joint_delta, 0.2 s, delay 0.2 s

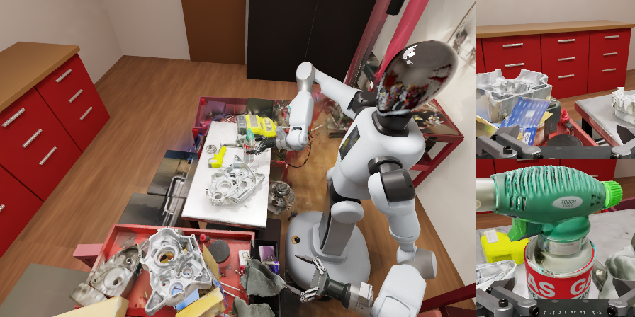R joints -158 -44 81 125 99 30 81, 507 -227 113, 84 -21 -50, -25 -97 0, 101. L joints 102 -72 -106 -117 -25 31 79, 299 462 257, 89 -36 -27, -37 -93 -1, 102. Camera 435 730 1100, 9 -65 -75, -99 -14 0

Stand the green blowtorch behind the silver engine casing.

R503499498501501497499431
